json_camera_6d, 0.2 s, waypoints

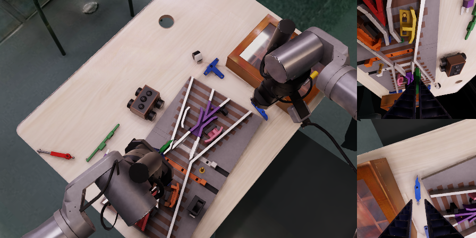R 233 -41 1032, 2 36 93, -83 53 -19, 25. L -48 84 931, 15 -8 99, -73 -68 5, 7. Camera 1024, 0 -34 -94
{"right": {"position": [0.233, -0.041, 1.032], "rotation": [0.562, 0.766, -0.312, -0.827, 0.530, -0.189], "gripper": 0.025}, "left": {"position": [-0.048, 0.084, 0.931], "rotation": [-0.666, 0.729, 0.159, -0.732, -0.680, 0.053], "gripper": 0.007}}

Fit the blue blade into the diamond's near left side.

{"right": {"position": [0.233, -0.041, 1.032], "rotation": [0.562, 0.766, -0.311, -0.827, 0.529, -0.190], "gripper": 0.025}, "left": {"position": [-0.045, 0.092, 0.936], "rotation": [-0.547, 0.831, 0.099, -0.827, -0.555, 0.090], "gripper": 0.000}}
